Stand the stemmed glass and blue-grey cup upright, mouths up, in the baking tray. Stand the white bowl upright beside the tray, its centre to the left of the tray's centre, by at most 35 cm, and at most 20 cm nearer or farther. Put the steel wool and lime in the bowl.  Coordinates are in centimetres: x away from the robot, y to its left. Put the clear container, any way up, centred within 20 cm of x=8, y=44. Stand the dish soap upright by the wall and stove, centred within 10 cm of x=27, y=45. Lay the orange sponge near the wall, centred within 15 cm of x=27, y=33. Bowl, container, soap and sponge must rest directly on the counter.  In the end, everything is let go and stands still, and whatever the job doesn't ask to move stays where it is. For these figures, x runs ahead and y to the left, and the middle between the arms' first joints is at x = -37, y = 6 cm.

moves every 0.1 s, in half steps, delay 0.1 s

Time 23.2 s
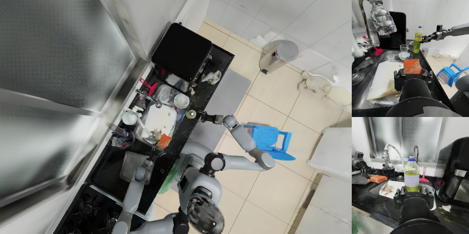C586 R530826282404520521520495598053e649781194 L478836226553546571582493443076e423749099

R472500469501488502490 L455488483
R469502465502486499490 L455488476
R462500456503482500490 L435490473499496498490
R461500451503482500490 L431492471498496497490
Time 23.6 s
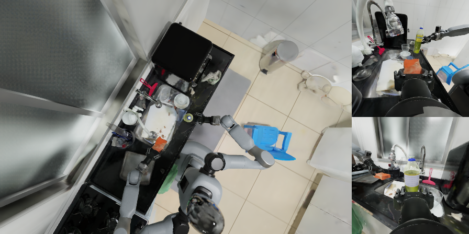C586 R524826276403519512511493599053e649782198 L469834221554546570582492443076e424749091

R459500451503482500490 L429494471498494497490
R471498464502486499490 L447496482
R471498464500486500490 L448496481
R467502459503484500490 L441492474499496498490
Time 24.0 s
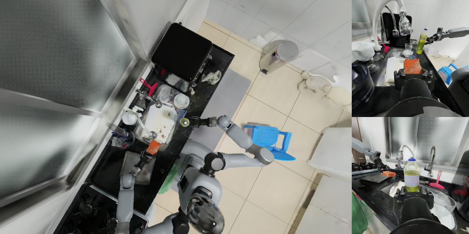C586 R517825267402519502500491600053e649782203 L458833215553546571583490445076e425749085

R459500451503480500490 L424492472497494500490
R472498466501486502490 L448496481
R472500466502488499490e495514521 L447496482499496498490
R466502458502484499490 L441494474498496497490
